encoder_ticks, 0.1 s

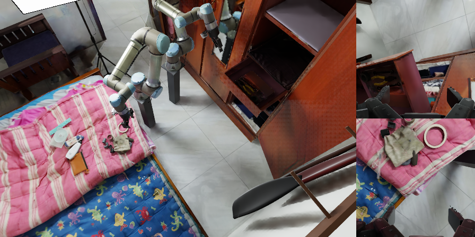R joints 8 -108 130 -110 -81 -108, 216 -501 357, 15 5 -99, -44 90 -2, 82. L joints 75 -122 110 -108 -83 -71, 405 272 633, 52 0 -86, -73 52 -44, 88. Camera 976 -817 1888, -30 33 -89, 75 66 -1
2135,817,3526,792,1125,820,82,2905,657,3295,816,1105,1243,88

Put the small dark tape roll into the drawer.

2068,896,3555,692,1094,701,82,2933,584,3337,799,1076,1292,87
